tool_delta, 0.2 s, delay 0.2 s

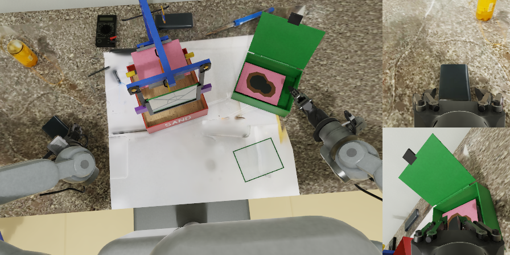R 311 917 347, -31 51 80, 63 74 -23, 21. L -432 1022 231, -51 73 46, 67 -1 75, 78. Camera 1044, 0 97 24, 100 0 0

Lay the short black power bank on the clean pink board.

R500500500500500500501 L500498513501500502496
